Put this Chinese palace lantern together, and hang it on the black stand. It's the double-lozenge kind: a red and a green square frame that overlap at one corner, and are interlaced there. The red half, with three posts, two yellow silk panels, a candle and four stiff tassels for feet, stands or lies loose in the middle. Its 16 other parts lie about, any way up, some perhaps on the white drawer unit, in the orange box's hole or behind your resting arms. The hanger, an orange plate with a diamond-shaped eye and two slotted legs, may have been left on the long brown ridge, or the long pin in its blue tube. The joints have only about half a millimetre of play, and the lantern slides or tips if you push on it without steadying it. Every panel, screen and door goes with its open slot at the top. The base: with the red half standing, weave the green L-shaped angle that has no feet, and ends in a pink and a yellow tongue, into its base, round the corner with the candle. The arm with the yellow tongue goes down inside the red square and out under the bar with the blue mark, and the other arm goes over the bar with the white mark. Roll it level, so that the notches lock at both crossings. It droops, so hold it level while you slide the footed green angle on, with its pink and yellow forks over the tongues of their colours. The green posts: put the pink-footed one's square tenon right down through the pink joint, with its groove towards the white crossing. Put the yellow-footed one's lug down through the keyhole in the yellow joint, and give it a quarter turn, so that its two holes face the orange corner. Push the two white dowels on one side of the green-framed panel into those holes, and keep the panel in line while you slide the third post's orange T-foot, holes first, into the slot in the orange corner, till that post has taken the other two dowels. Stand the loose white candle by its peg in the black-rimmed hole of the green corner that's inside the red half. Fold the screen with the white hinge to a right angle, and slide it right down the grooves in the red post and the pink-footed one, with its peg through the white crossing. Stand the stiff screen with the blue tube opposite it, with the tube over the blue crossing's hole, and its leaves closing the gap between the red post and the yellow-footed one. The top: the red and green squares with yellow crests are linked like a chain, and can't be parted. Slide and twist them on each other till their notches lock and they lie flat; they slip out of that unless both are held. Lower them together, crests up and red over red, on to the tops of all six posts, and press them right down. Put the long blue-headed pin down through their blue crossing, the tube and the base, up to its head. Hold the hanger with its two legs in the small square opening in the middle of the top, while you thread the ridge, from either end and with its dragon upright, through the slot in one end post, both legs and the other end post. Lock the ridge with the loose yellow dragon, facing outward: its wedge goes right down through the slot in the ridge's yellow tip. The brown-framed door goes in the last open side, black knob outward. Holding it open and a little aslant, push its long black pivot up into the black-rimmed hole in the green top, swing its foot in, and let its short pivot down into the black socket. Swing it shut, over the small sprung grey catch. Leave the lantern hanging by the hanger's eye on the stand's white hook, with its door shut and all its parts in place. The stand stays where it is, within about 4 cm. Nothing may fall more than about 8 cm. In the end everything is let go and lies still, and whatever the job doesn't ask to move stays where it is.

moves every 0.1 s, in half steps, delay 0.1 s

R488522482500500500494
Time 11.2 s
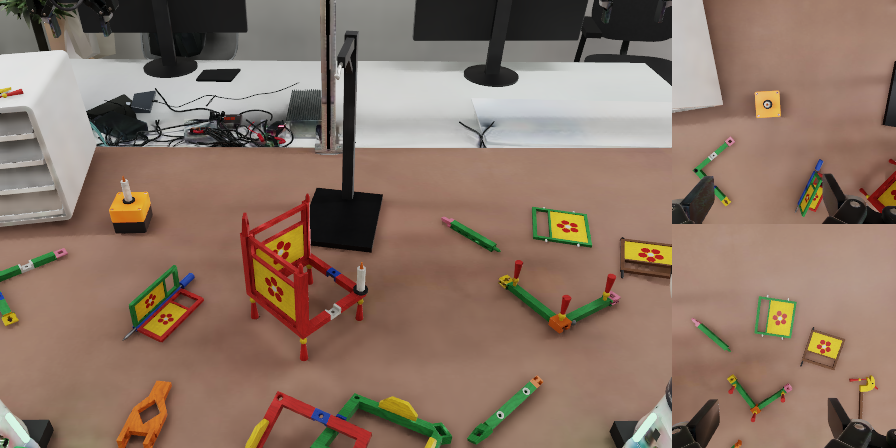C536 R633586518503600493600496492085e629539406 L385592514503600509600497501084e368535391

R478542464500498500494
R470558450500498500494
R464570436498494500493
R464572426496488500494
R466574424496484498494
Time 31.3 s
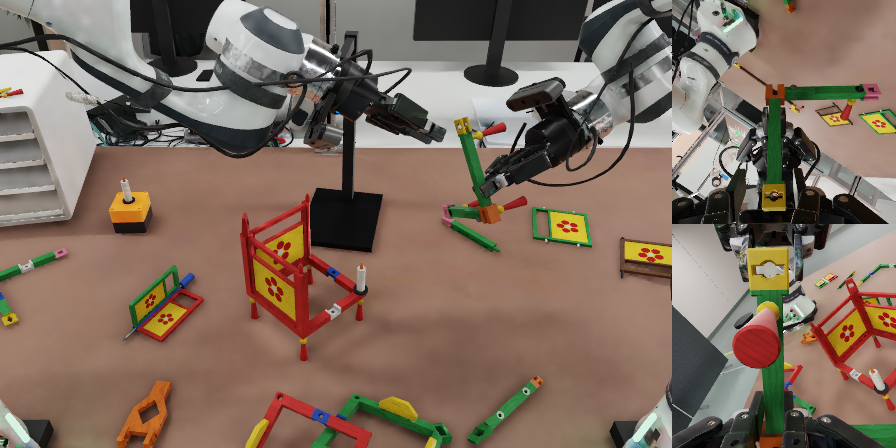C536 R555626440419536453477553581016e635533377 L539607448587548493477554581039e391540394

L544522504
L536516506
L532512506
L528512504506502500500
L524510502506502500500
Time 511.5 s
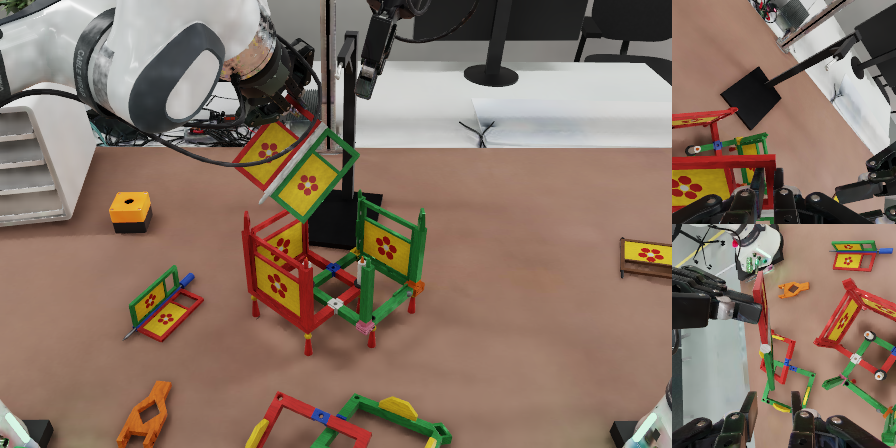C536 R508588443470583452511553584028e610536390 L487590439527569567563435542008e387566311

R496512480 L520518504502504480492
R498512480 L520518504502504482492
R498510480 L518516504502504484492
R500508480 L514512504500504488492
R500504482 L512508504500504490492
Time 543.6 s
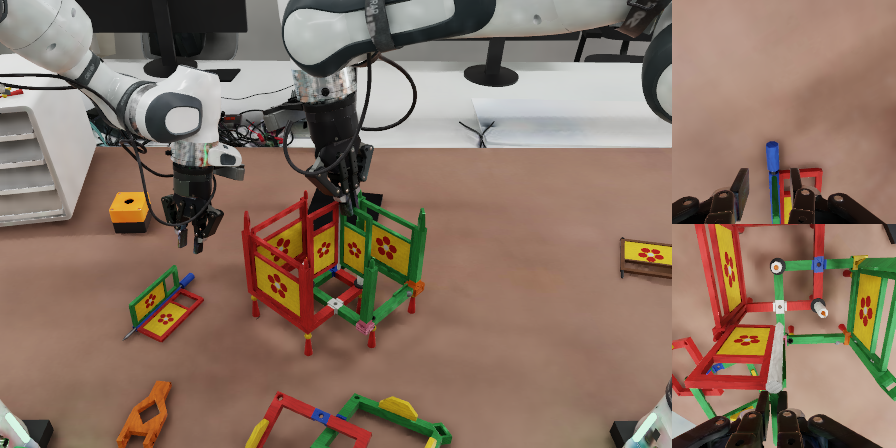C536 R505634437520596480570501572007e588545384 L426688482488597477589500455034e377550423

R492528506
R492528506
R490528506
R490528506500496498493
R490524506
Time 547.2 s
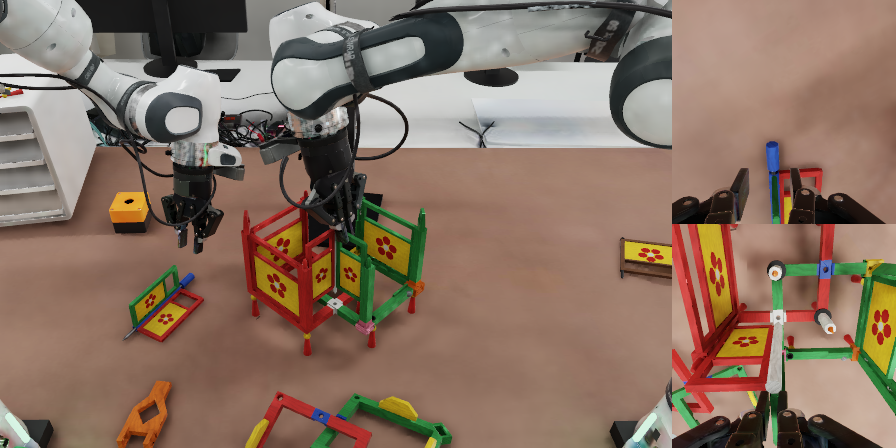C536 R504648438522595480568499573007e581549384 L426688482488597477589500455034e377550423

R502532498
R502532498
R504526498
R504522498
R504516498
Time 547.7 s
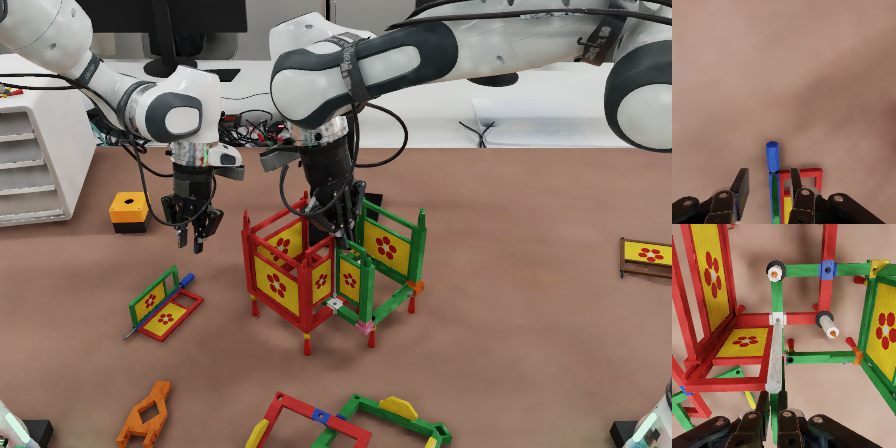C536 R504651438522595480568499573007e580550384 L426688482488597477589500455034e377550423

R504514498
R504512498
R502512498
R502510498
R502506496
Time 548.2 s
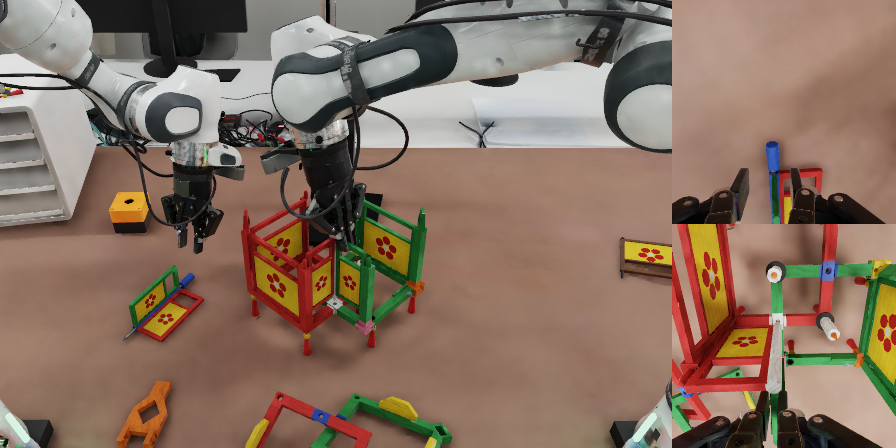C536 R504652438522596480568500573007e580550384 L426688482488597477589500455034e377550423

R502500496
R502496496
R502492496
R502492496
R502492496
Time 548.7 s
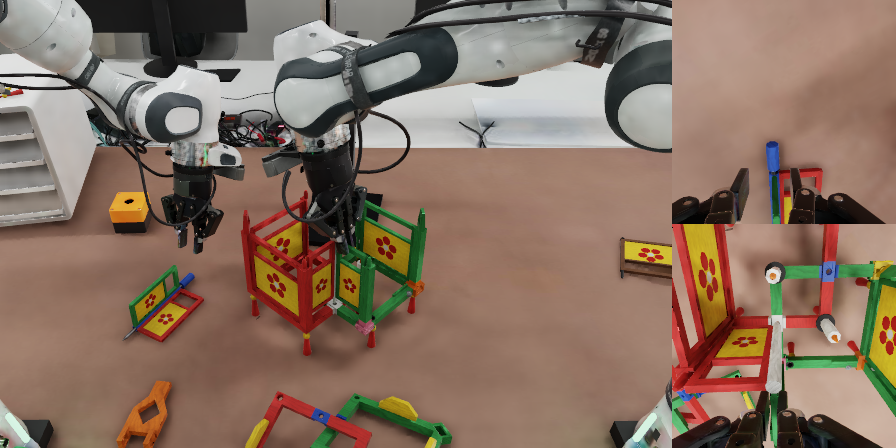C536 R504654438521596480569500573007e581550384 L426688482488597477589500455034e377550423

R502494496
R502496496
hold
hold
hold
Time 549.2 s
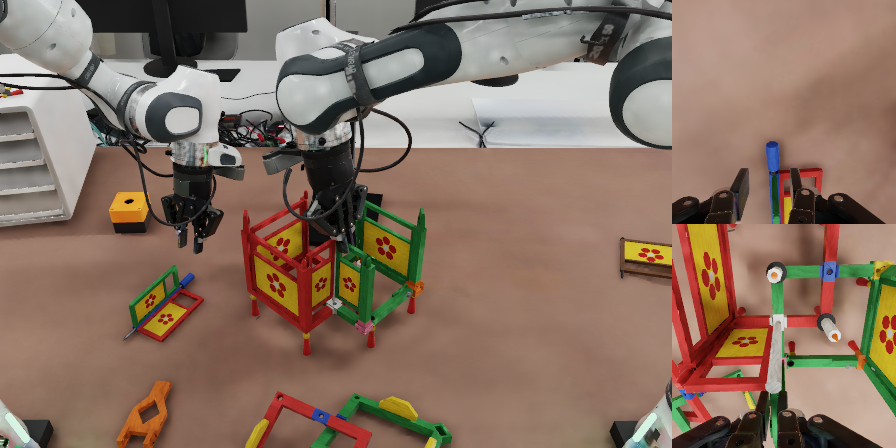C536 R504653438520596480569501573007e581549384 L426688482488597477589500455034e377550423

hold
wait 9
R502502500
R502504502500502498494
R500504502
R500506502
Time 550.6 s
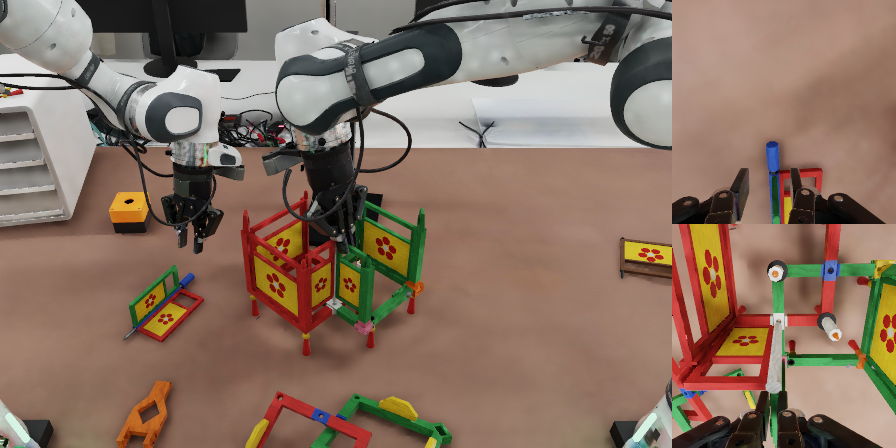C536 R504653437520596480568501573007e581549384 L426688482488597477589500455034e377550423

R500510502
R500512502
R500514502
R498516504
R498520504
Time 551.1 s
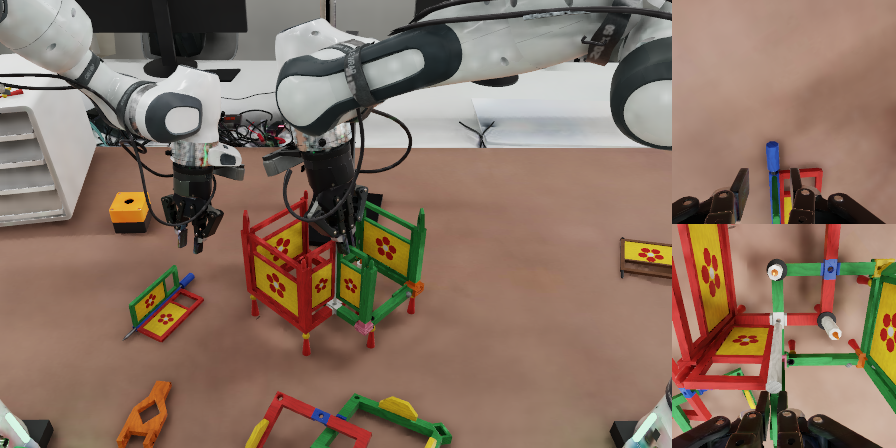C536 R504653437520596480568501573007e581549384 L426688482488597477589500455034e377550423

R498522504
R496526504
R496528504
R494530504
R494530504
R494532504
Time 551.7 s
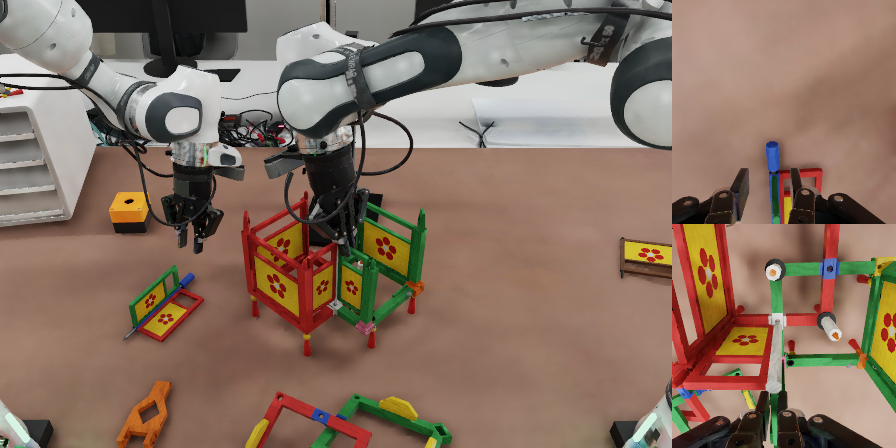C536 R505654437521596480569501573007e581549384 L426688482488597477589500455034e377550423

R494532504
R492532504
R492530504
R492530504
R492530504
R492530504
R492528504
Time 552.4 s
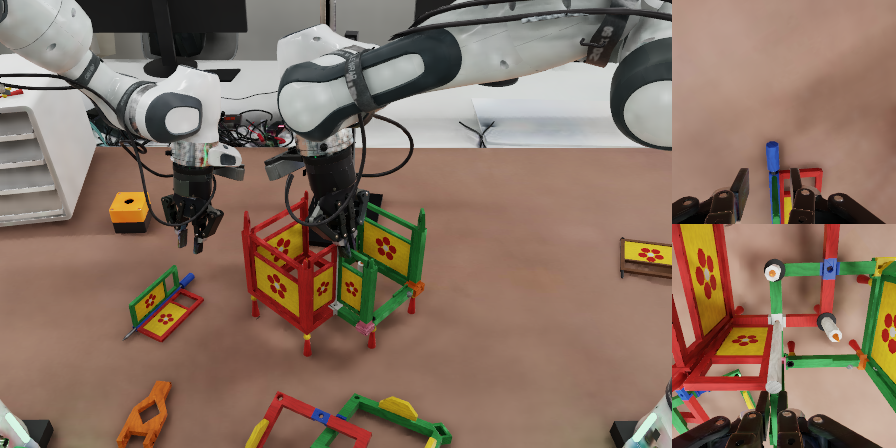C536 R505655437521596480569500573007e581549384 L426688482488597477589500455034e377550423

R492522504
R492510502
R492500502
R492500502
R492500502
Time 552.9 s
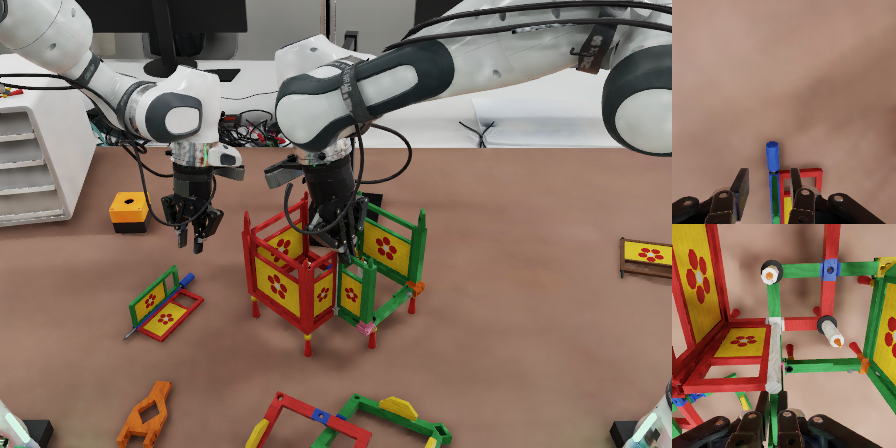C536 R505658437522596480569499573007e580550384 L426688482488597477589500455034e377550423

R492500502
R492500502
R492500502
R492500502
R492500502
R492500502
R492500502
R492500502498502502514
R492500502498502502512
R492500502498502502512
R492498504
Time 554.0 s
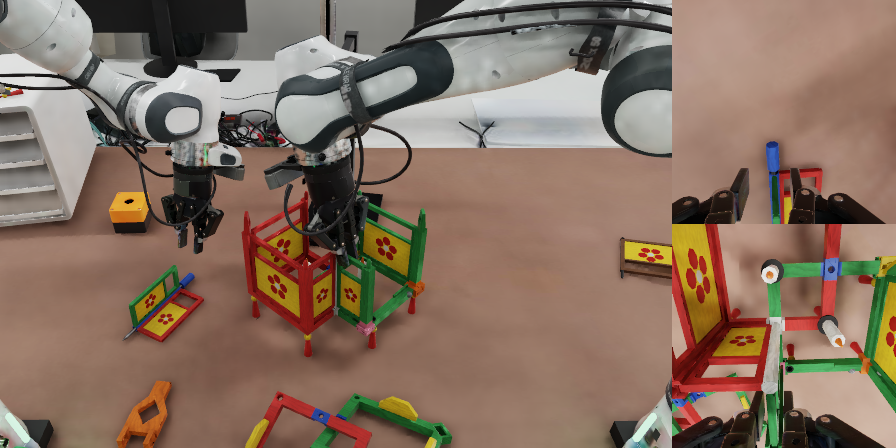C536 R505659437522595480569499572018e579550384 L426688482488597477589500455034e377550423

R492492506
R492486506
R494486506
R494486504
R496490500
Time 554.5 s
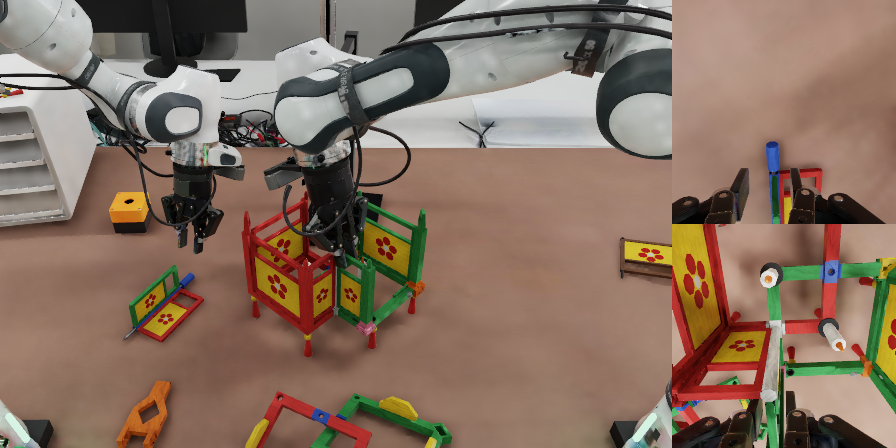C536 R504660438521596480570500572019e579551384 L426688482488597477589500455034e377550423

R500492496
R504496494
R506496494
R506498496
R504496496
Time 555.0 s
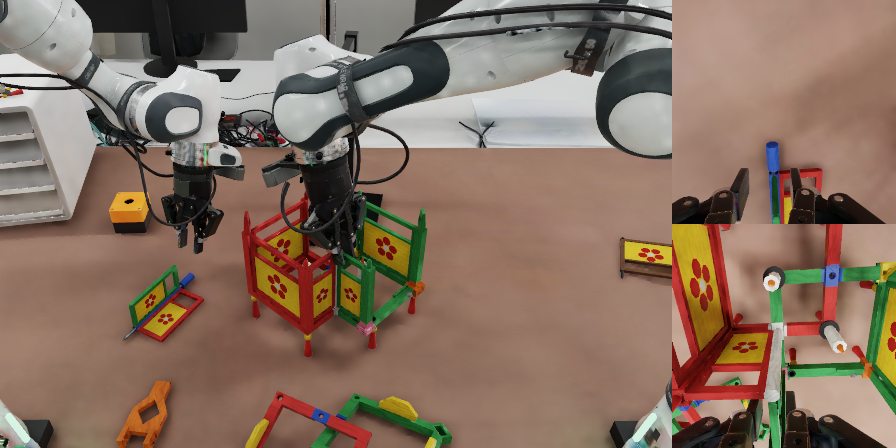C536 R503659438521596480570500572019e579551384 L426688482488597477589500455034e377550423

R504498498
hold
hold
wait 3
R496474506 L496518496
R490448512 L494538492
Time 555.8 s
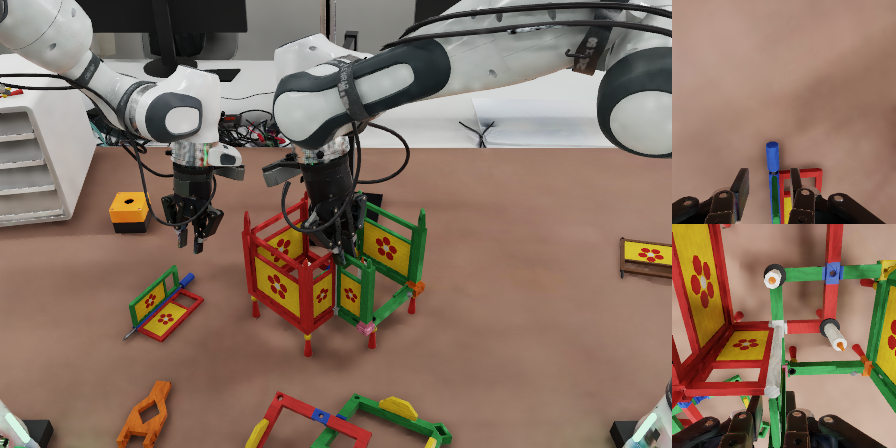C536 R504658437521596479569501572019e579551384 L426688482488597477589500455034e377551423

R484428516 L490552488
R482422522 L488558486
R484432522 L488554484
R490458518506500498500 L488546482
R496482514506500496500 L488538484
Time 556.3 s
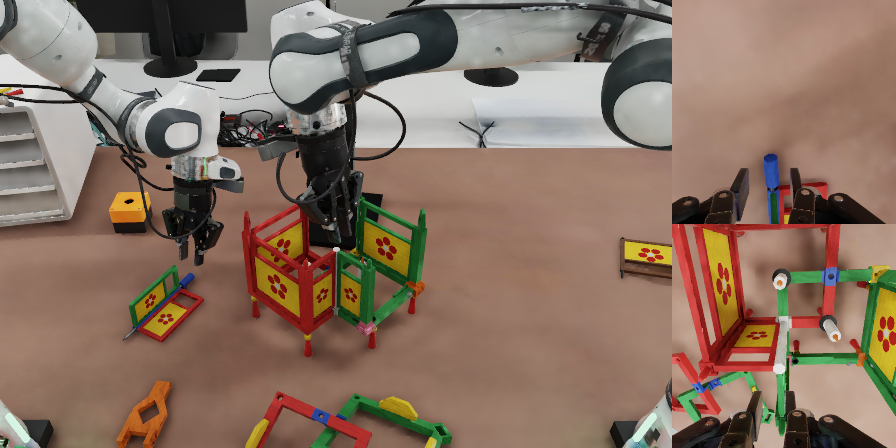C536 R501647439519595477569503572019e581550385 L425696481489596476589499455034e377554427

R500498512506502494500 L488530484
R502504510506502494500 L488524486
R500504512506502494500 L488520488
R500504512506502494500 L488518488
R500504512506502494500 L490518488
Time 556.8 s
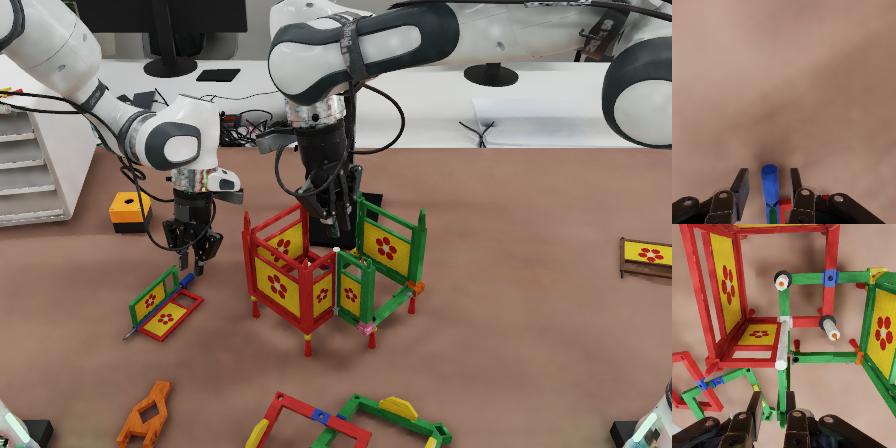C536 R501645439519596477569504572019e581550386 L424702480489596475589498455034e378556429

R498504510506500496500 L490520486
R498506508 L490516486
R498504506 L490512488
R498504502 L490506490
L492502490
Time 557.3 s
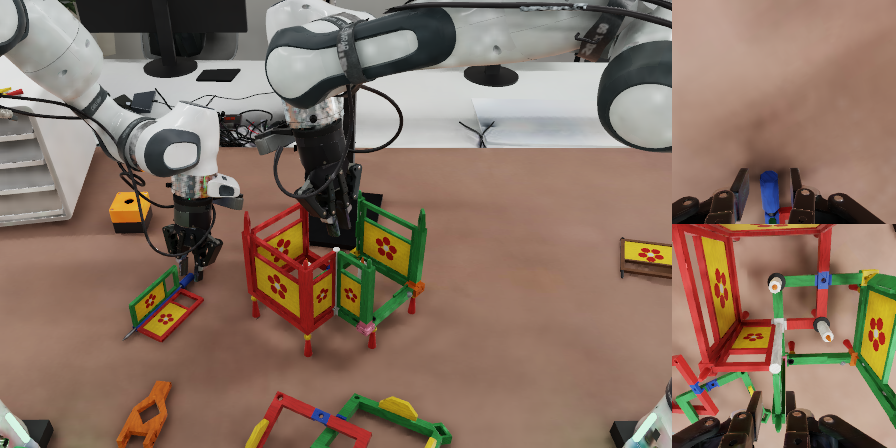C536 R501645440521596479569500572019e580550385 L424704479489596475589498455034e378557430

L492500492
L492500492
L492498492
L494496492
L494494496
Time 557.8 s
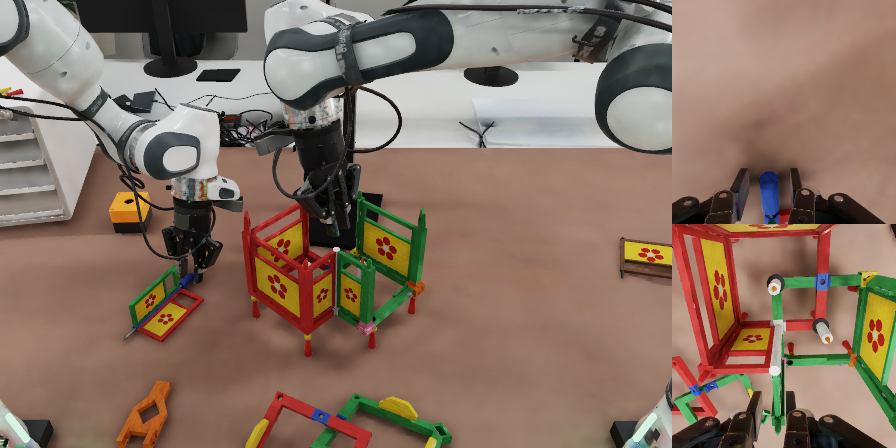C536 R501646440521596480569500572019e579551385 L424705478488596476589500455034e378557430

L494492498
L494492498
L494492498
L496494500
L498494500
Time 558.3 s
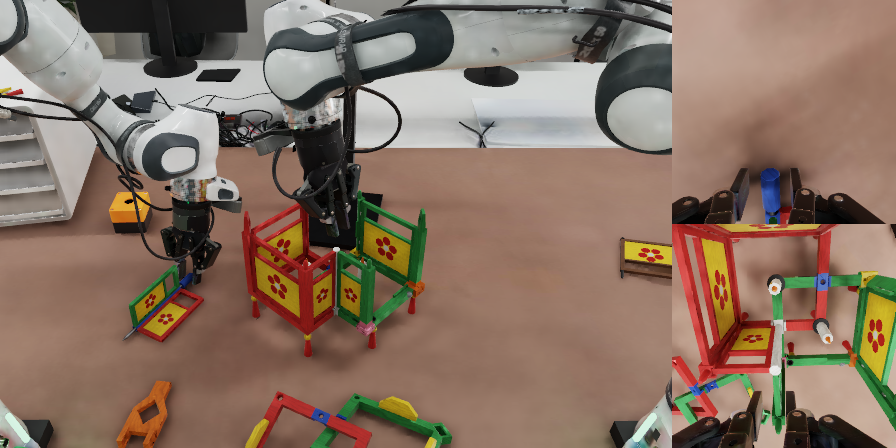C536 R501645440521596480569500572019e579551385 L423705478488597477589500455034e378557430

hold
hold
hold
hold
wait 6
L502502500500500498466
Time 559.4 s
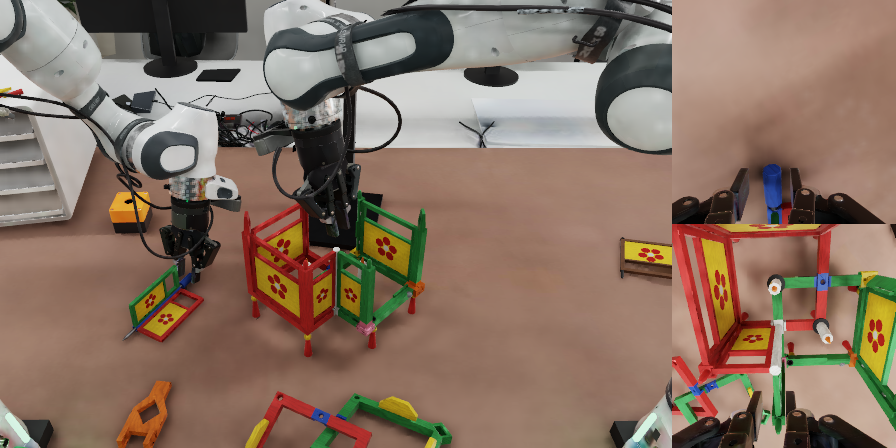C536 R501645440521596480569500572019e579551385 L423704478488597477589501455034e378556429

L502502500500500498466
L502502500500500498468
L502502500500500500484
L502502500500500500486
L502502500500500500486
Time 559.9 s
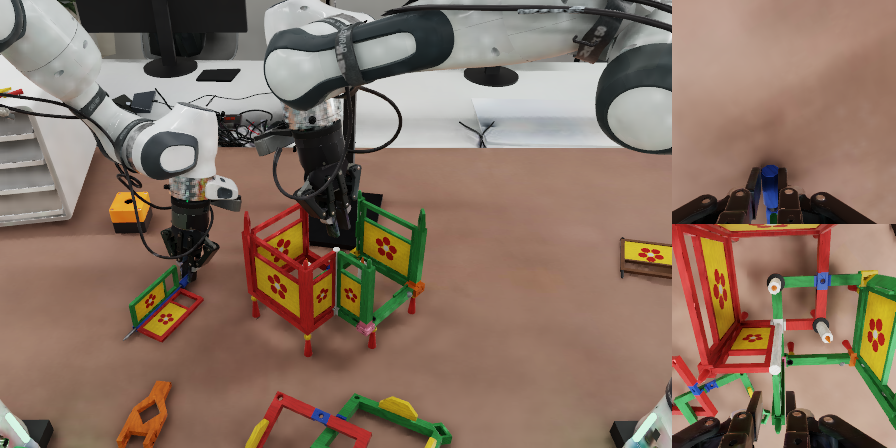C536 R501646440521596480569500572019e579551385 L423704478488597477589501455014e378556429

L502502500500500500486
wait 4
L504502504
L506502510
L508502516502500498490
L512502520
L516502530
L520502540
L524504546
